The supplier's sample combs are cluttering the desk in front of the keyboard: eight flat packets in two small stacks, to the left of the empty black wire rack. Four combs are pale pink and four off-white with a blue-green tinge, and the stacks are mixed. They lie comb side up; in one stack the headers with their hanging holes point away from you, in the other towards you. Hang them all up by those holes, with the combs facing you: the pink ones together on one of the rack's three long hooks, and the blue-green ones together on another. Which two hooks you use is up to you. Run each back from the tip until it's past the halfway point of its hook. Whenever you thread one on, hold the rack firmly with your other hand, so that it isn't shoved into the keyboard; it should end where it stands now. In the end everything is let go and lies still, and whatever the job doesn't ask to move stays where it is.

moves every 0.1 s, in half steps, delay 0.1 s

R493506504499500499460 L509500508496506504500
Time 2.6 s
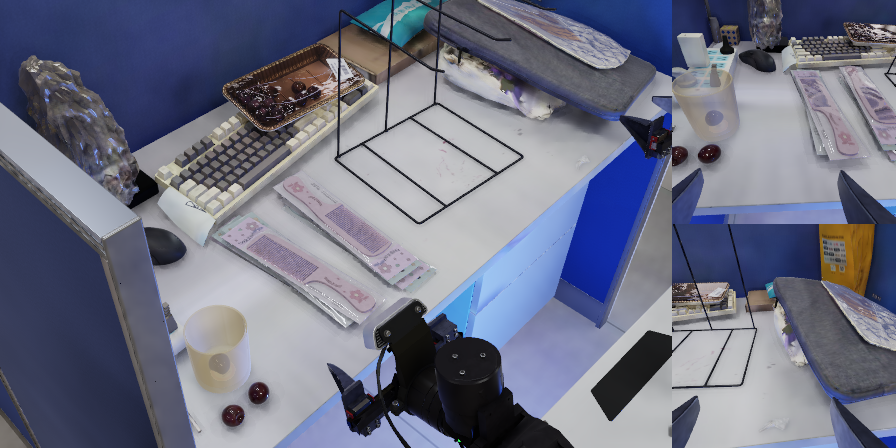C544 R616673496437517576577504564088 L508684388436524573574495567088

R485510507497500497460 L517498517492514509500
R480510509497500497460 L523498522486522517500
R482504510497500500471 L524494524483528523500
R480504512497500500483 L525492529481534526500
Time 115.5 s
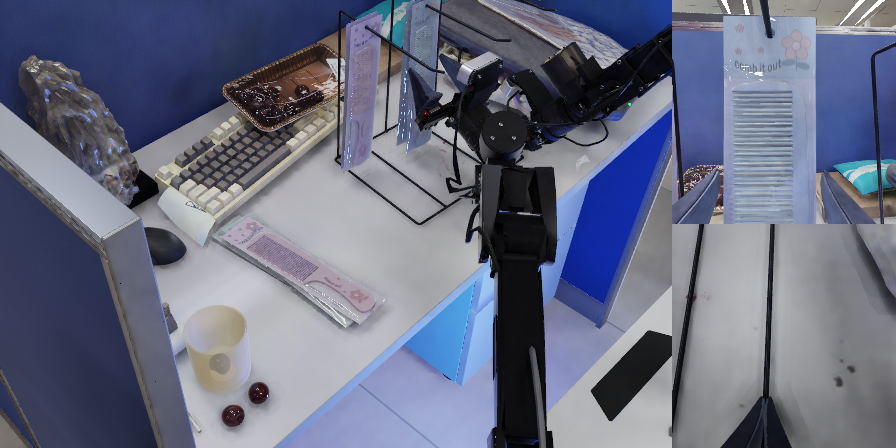C544 R575709517451579538575516564004 L536665509442459571577502564083

L518502478
L513498466
L503496459
L488500452496496493500
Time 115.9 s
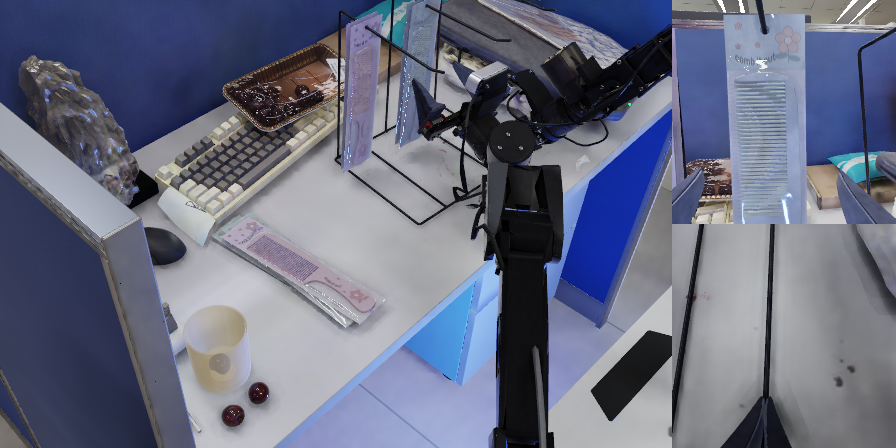C544 R575709517451579538575516564004 L539667505444460572578502562087

L479508449488494486500
L471510447483494475500
L466518445477494469500
L459526444471492467500
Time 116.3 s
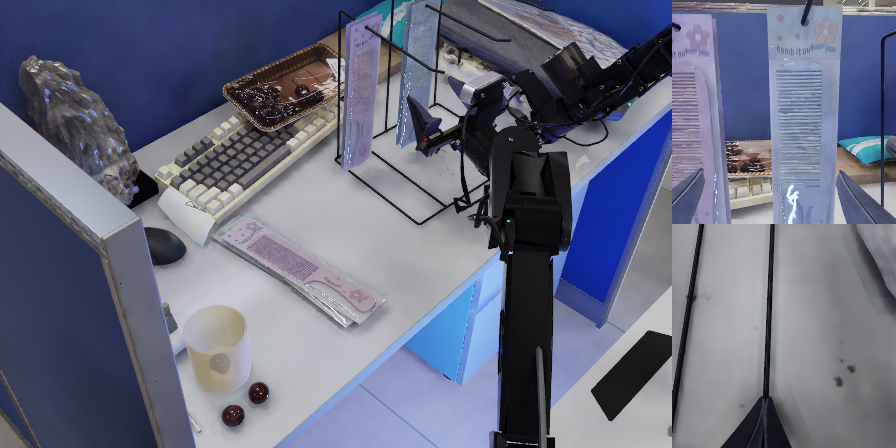C544 R575709517451579538575516564004 L535670495438475575577501564087

L454532441471492467500
L447534440471492467500
L445536439470492468500
L461526457480494478500
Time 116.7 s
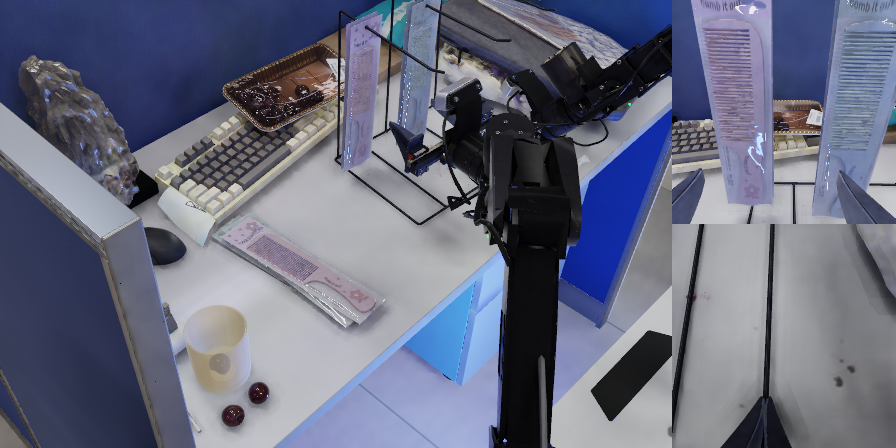C544 R575709517451579538575516564004 L527674485433502575575498567087

L461528457480494478500
L455532451476496476500
L460522458480494481500
L457522456480494478500
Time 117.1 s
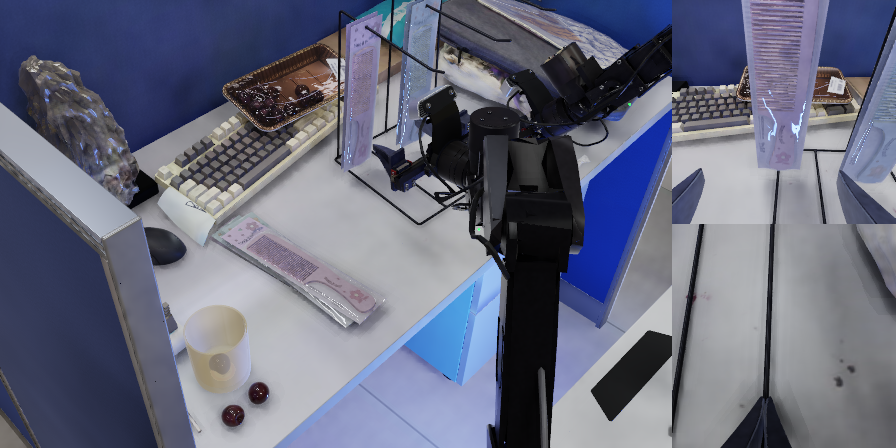C544 R575709517451579538575516564004 L520677478434519572573497568087

L451530447474494475500
L460522456480496481500
L457524453478494479500
L449530446474494475500
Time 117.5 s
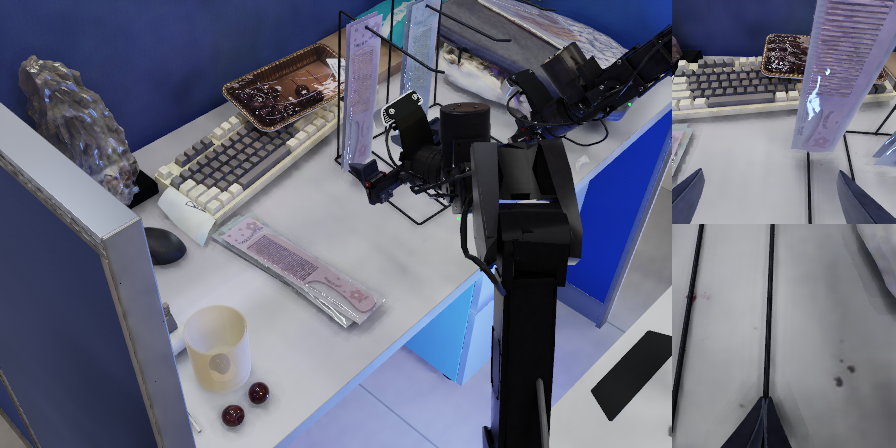C544 R575709517451579538575516564004 L513681470436538567571496570087

L461520457480494481500
L458518457480494481500
L451520450474494478500
L464514460478496482500
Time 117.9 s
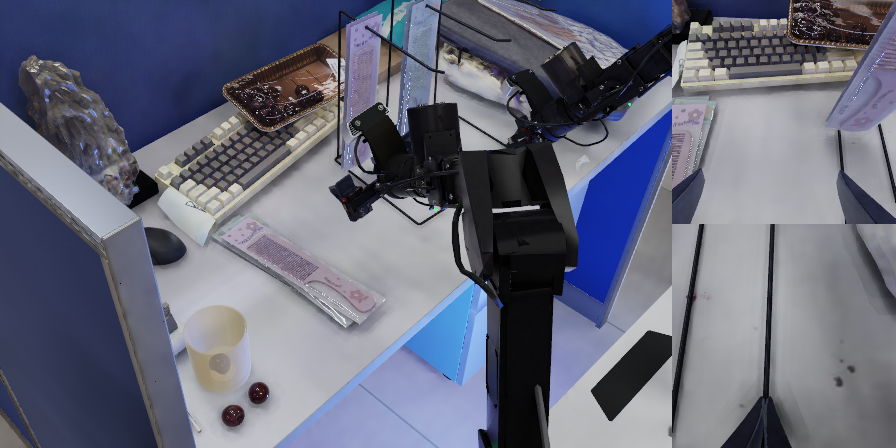C544 R575709517451579538575516564004 L505685463442556560570495572087

L458514457477496481500
L455518454474496475500
L450520449468494469500
L448522444465494470500
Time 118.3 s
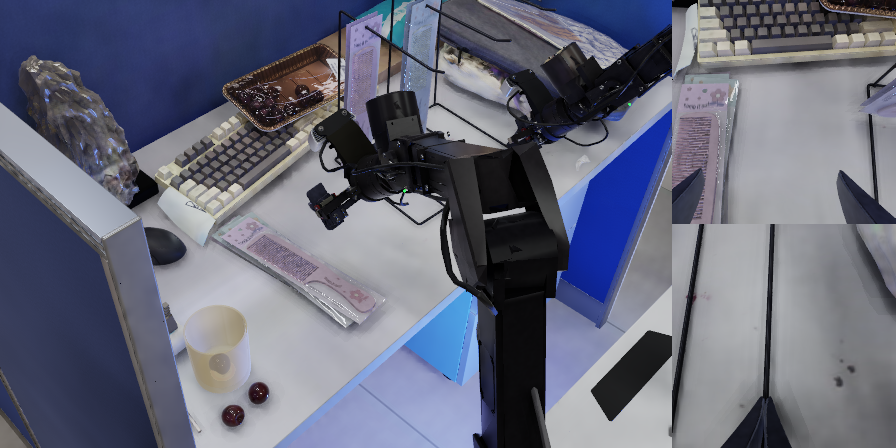C544 R575709517451579538575516564004 L496685456451572550567494574087

L474524461474496481500
L481524465474498481500
L480518469474498478500
L480514469478498482500
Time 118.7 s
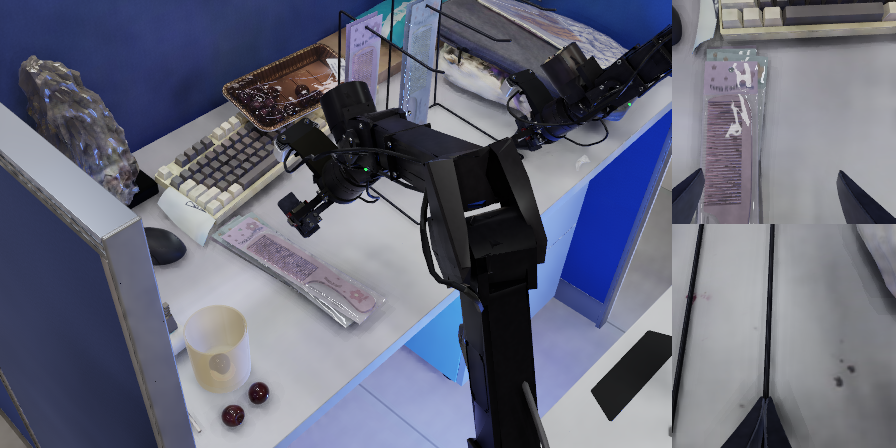C544 R575709517451579538575516564004 L491688452462585538565495576087

L478516465477496483500
L482514472477498483500
L485514475477500483500
L488512475481500488500
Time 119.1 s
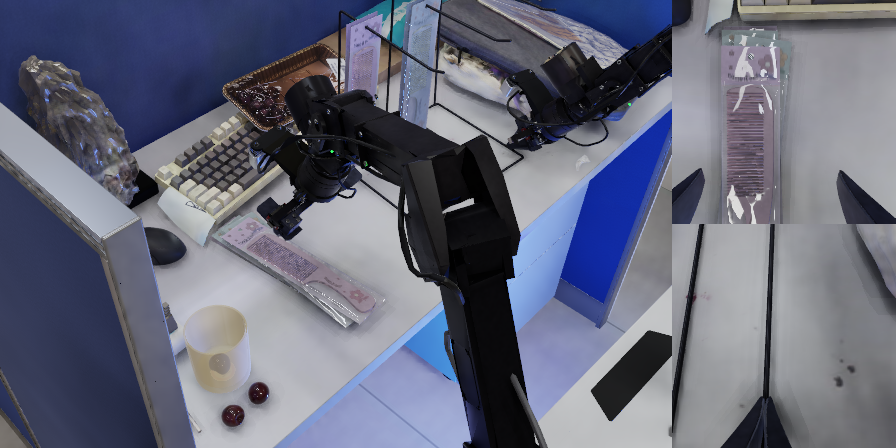C544 R575709517451579538575516564004 L487689448471592527562496578087

L490512476484500490500
L491510480486500492500
L487508479486500492500
L487510479486500492500
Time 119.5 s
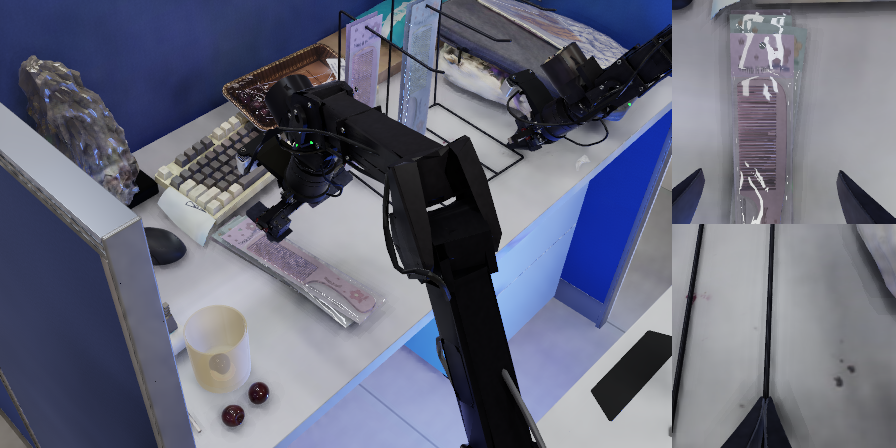C544 R575709517451579538575516564004 L485690446477595521562497579087

L490508482489500495500
L495506485492500500500
L500504489493500502500
L498504490
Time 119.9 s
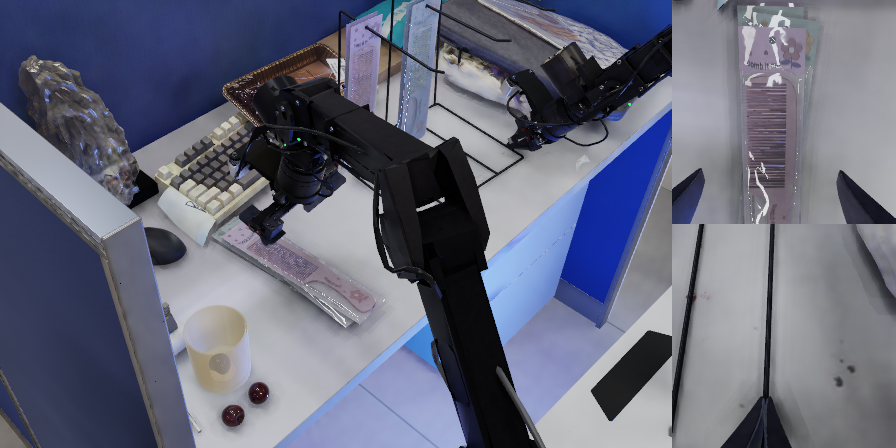C544 R575709517451579538575516564004 L484691445480596519561498579087

L498504490
L496504490
L497504492
L497504494
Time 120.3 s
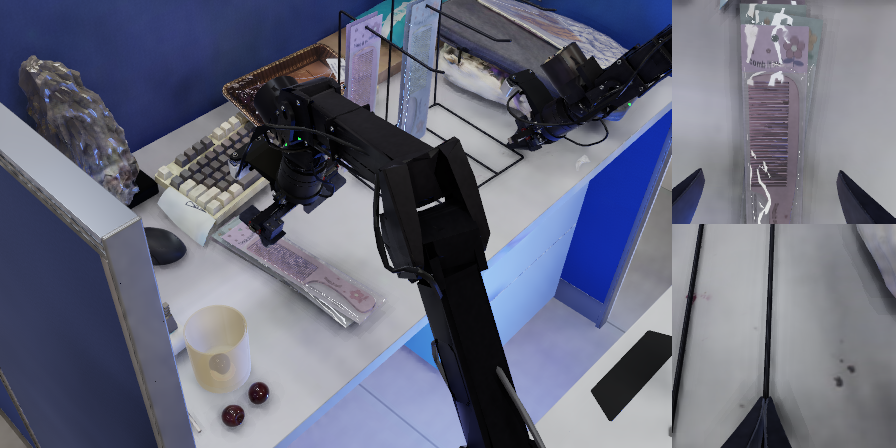C544 R575709517451579538575516564004 L483691444479596517561499579087

L499502496
hold
hold
hold
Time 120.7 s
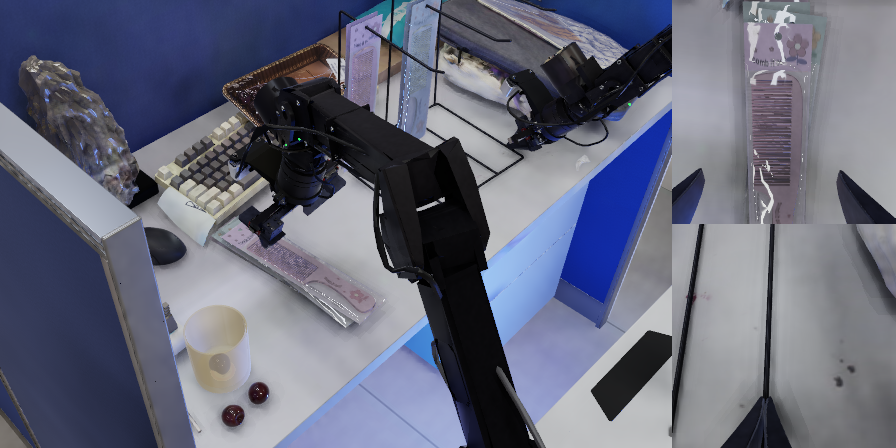C544 R575709517451579538575516564004 L483691444479596516561500579087

hold
L501524501501500501489
L500542503501500501489
L500542506501502504493
L497530511503502506500
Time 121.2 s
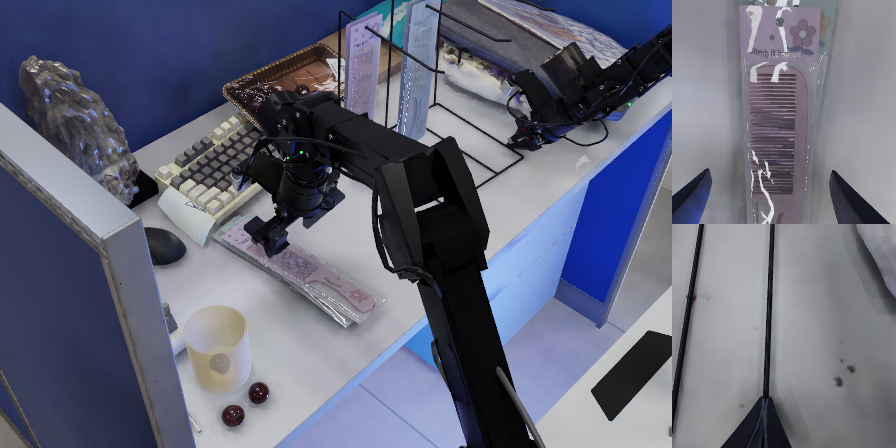C544 R575709517451579538575516564004 L484697443478596515562501579077

L499522510
L499518507
L497516506
L499516504
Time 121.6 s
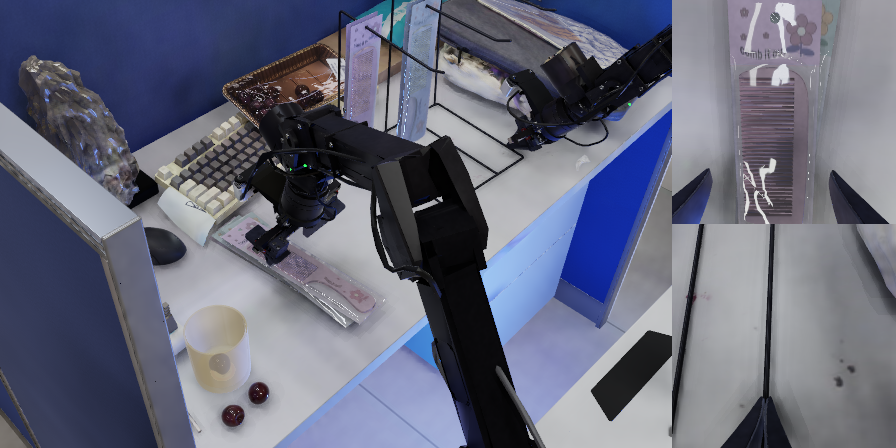C544 R575709517451579538575516564004 L484701443477596516562502578077

L499516504
L499508504
L497508506
L497512503
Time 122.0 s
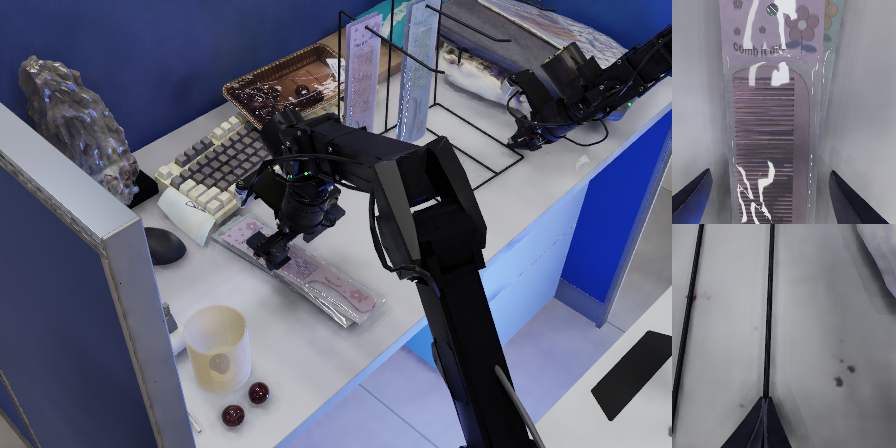C544 R575709517451579538575516564004 L484704444477596516562502578077

L497512503
L497506503
L499500504
hold
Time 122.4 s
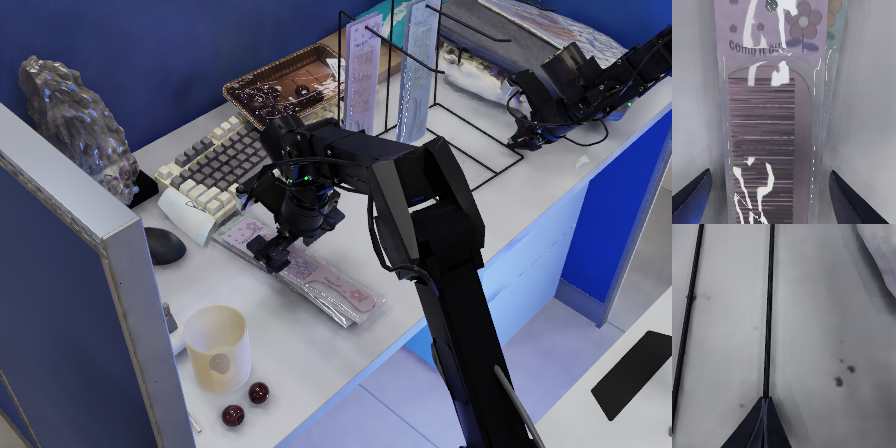C544 R575709517451579538575516564004 L484705444477596516562502578077

hold
hold
hold
hold
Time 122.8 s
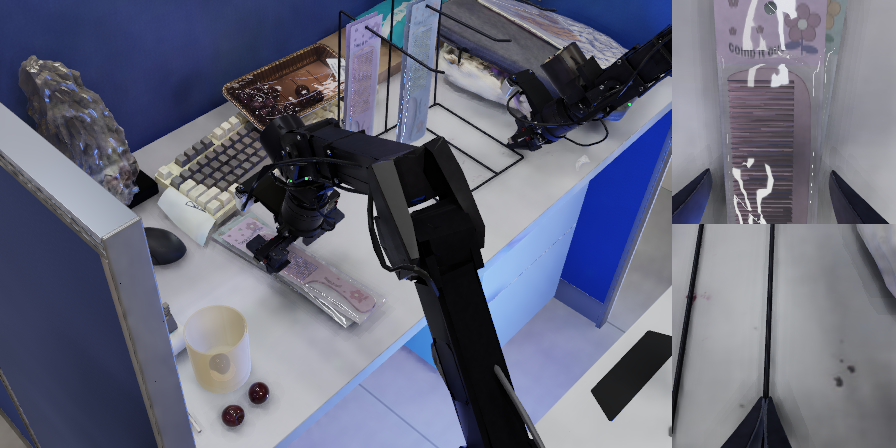C544 R575709517451579538575516564004 L484705444477596516562502578077

hold
L500498500
L500496500
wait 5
L500496500
L500496500
hold
hold
hold
L499498501501500501470
L500498500501500501470
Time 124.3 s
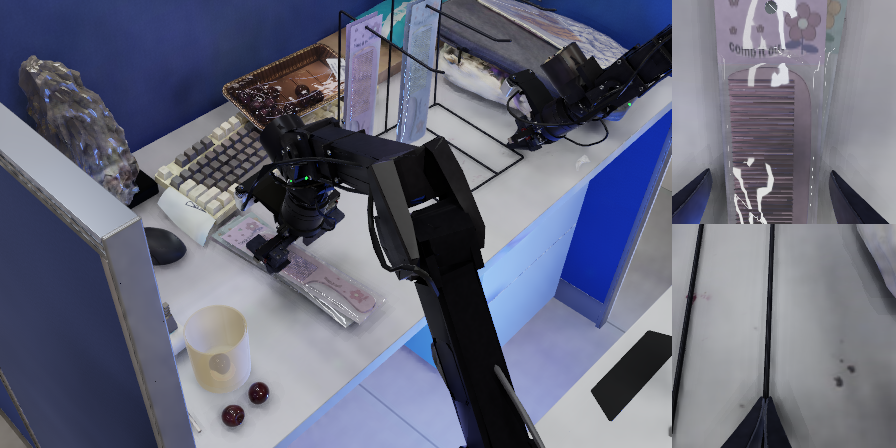C544 R575709517451579538575516564004 L484705444477596516562502578066

L500500500501500501481
L500502500500500500487
L499502501500500500487
L500500500500500500487
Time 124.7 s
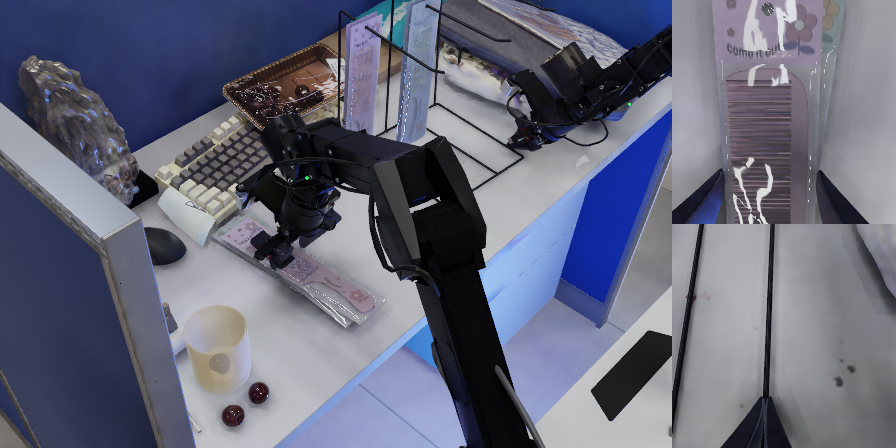C544 R575709517451579538575516564004 L484705444477596517562502578060

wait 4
L501484499
L503468497
L513454496506500506490
L521450495513502512490
L531450499522504521490
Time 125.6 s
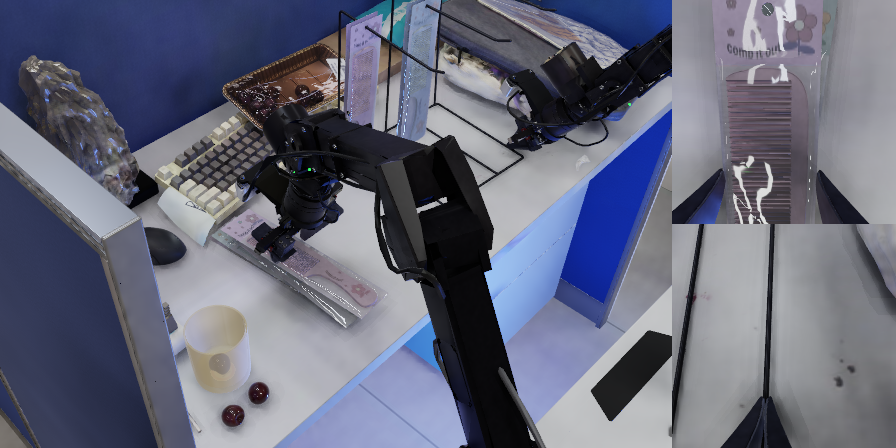C544 R575709517451579538575516564004 L486698443474595520563501578060

L533450504529504528490
L538446506533504532490
L541444509535504533490
L547444509533504532490
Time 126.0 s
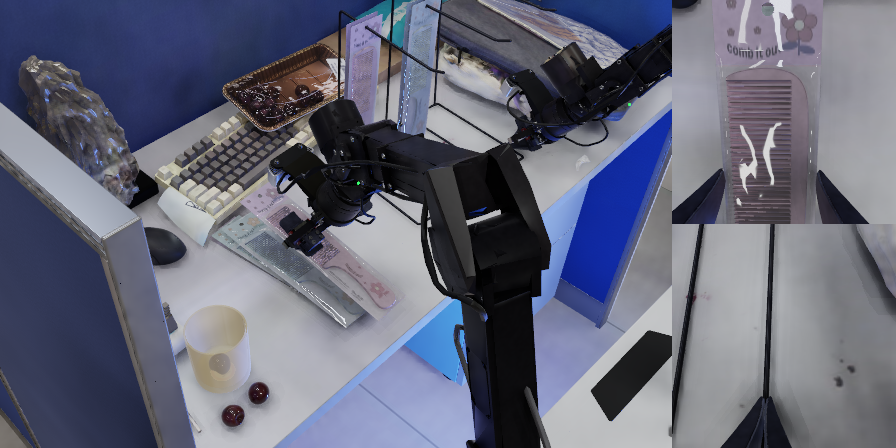C544 R575709517451579538575516564004 L494689442459583537566500575060

L550444509532504533490
L553444509532504533490
L554444507535504533490
L554446507535504533490
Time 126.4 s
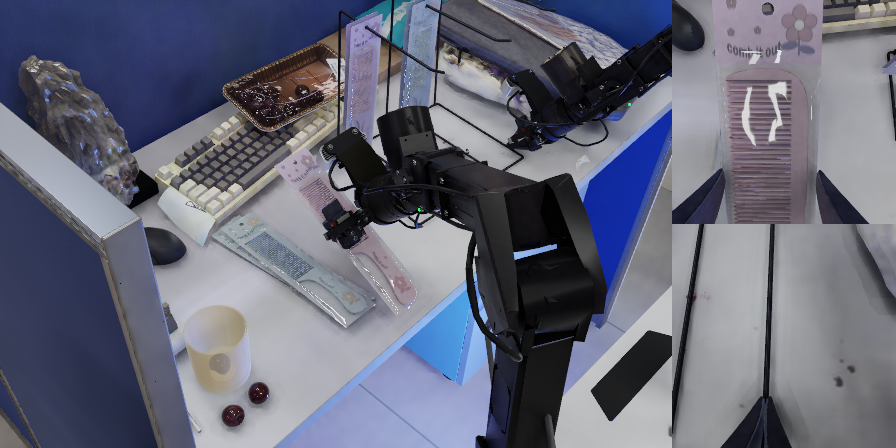C544 R575709517451579538575516564004 L506680442446565553570500572060

L555446509535504533490
L555448509535504533490
L555448509533504532490
L553452509533504532490
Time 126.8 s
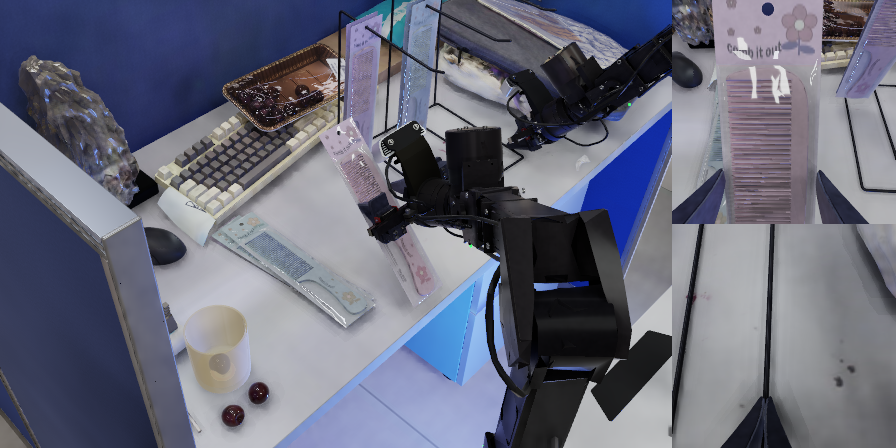C544 R575709517451579538575516564004 L518673443438542566573500568060

L551454508535504533490
L545460508535504533490
L543462508535504533490
L524474504523502522490
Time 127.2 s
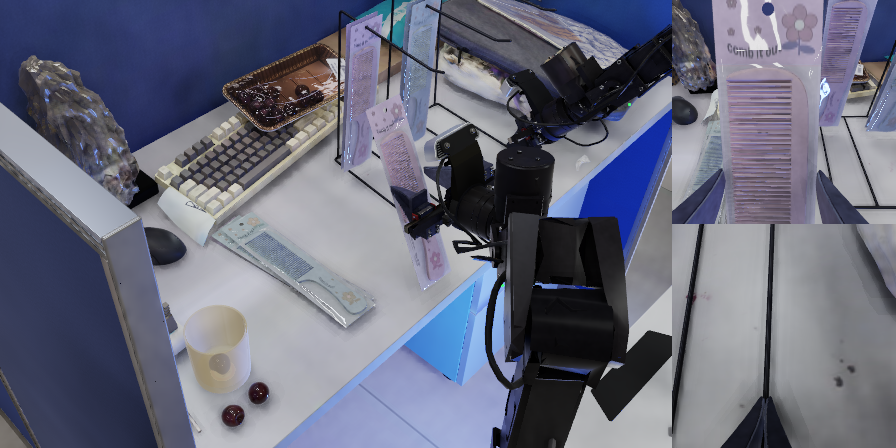C544 R575709517451579538575516564004 L527667444435515574576502566060

L521474504523502522490
L524480504523502522490
L524486504520504519490
L520482502519504515490
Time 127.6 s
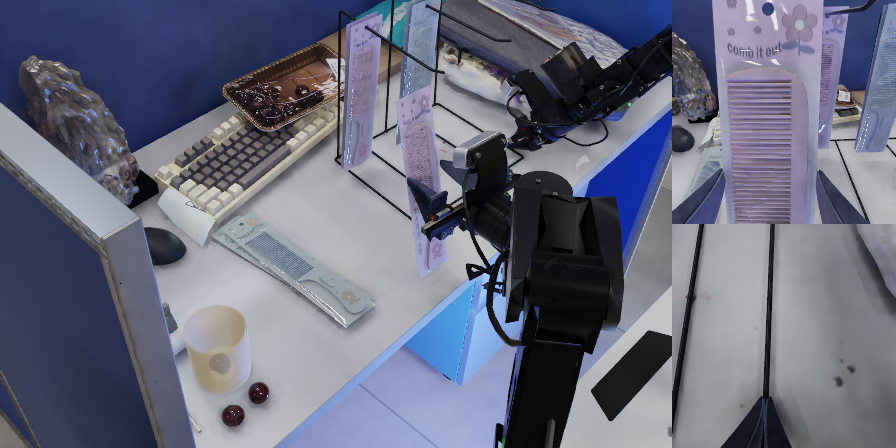C544 R575709517451579538575516564004 L532665445435497576576504565060

L518486501513504512490
L520490502512504511490
L516492501509502508490
L506496506506500506490
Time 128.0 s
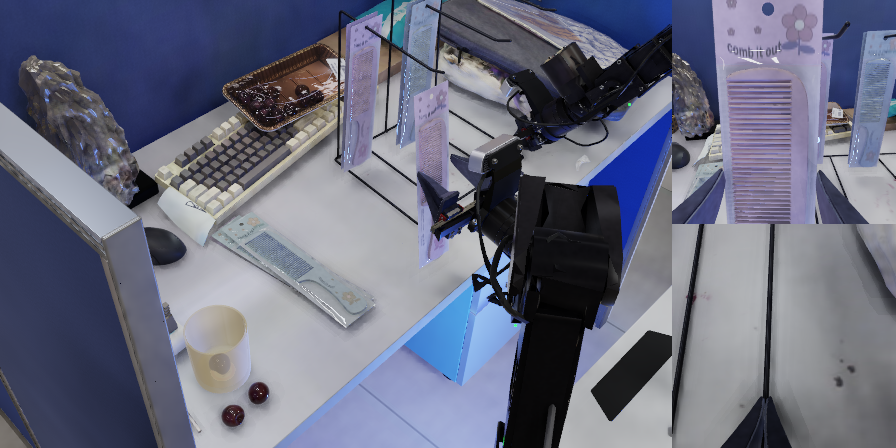C544 R575709517451579538575516564004 L534663445437488576577504564060

L497498511
L492498514501498501490
L496498510
L500502506
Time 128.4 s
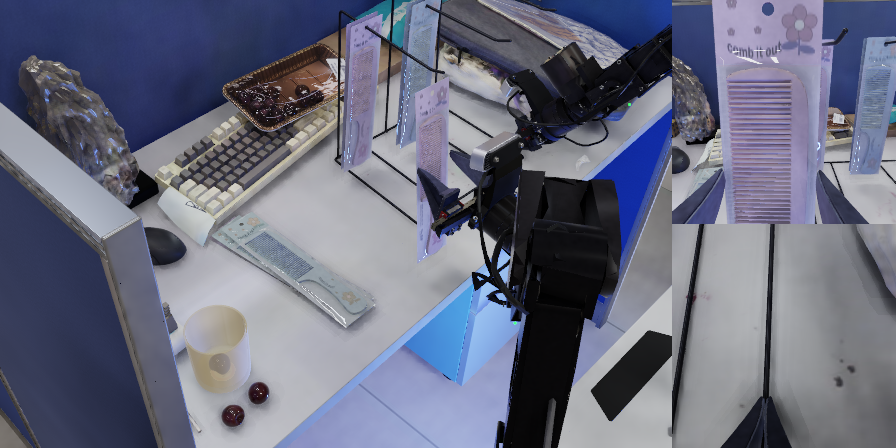C544 R575709517451579538575516564004 L533662446435487575575503566060

L501504504
L501504504
L501502504
L503504503
hold
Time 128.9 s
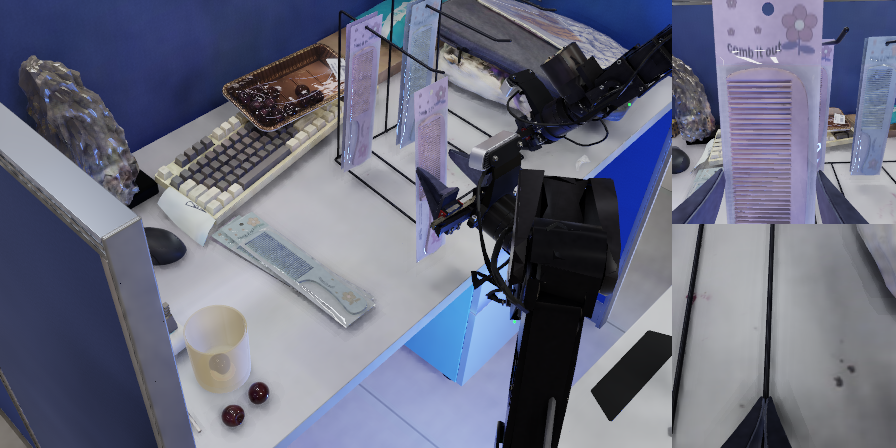C544 R575709517451579538575516564004 L533663446435487575575504566060

hold
hold
hold
hold
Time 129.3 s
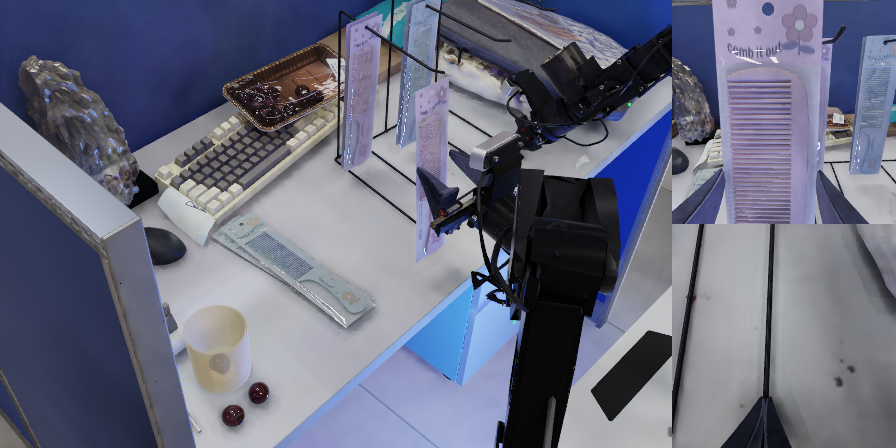C544 R575709517451579538575516564004 L534663447436487575576504565060

hold
L517500514503504500490
L535500530503508500490
L543500539503510500490
L539500537503508500490
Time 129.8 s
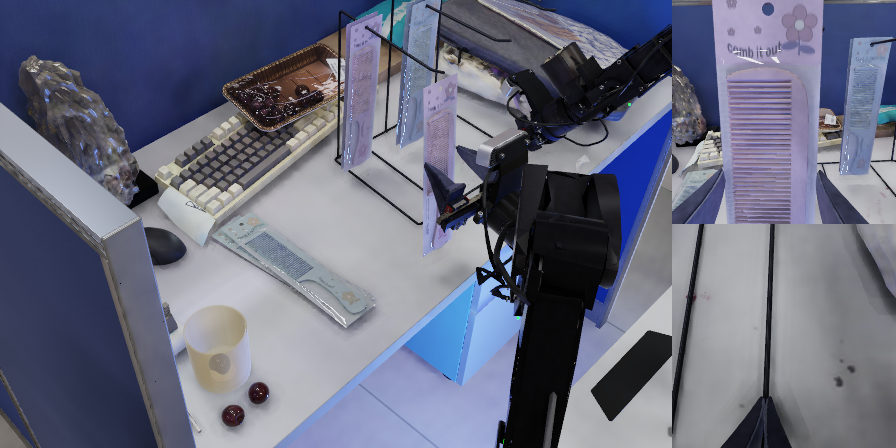C544 R575709517451579538575516564004 L538663451439485578578503562060

L522500524
L510502521
L503504523501498499490
L498508526
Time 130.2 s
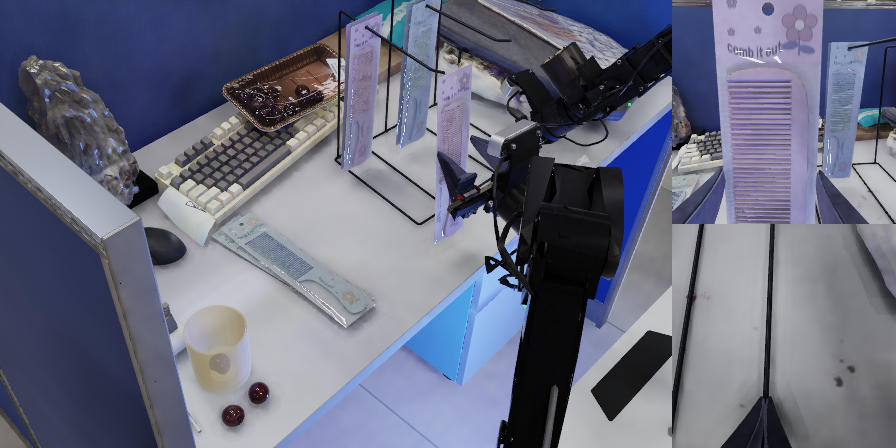C544 R575709517451579538575516564004 L542663456440484579579502561060

L491508521501496499490
L490504513
L490504510500496500490
L492502511
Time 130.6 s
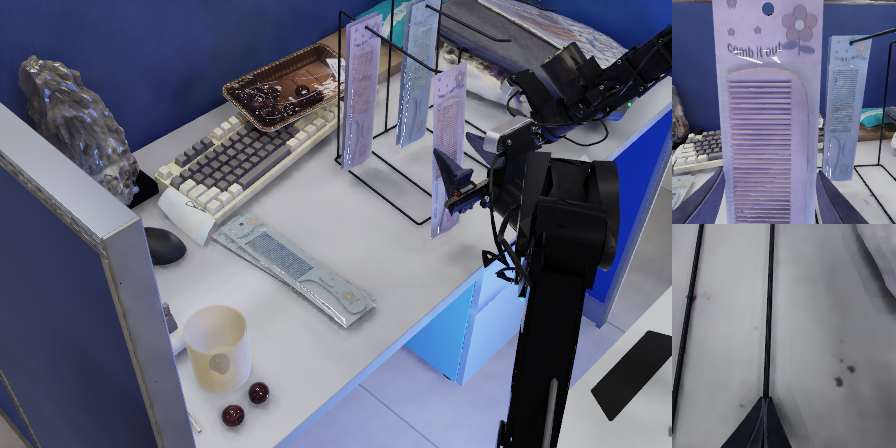C544 R575709517451579538575516564004 L540665459439484577578502562060

L493504510
L493502507501498499490
L493502510
L492502511501496499490
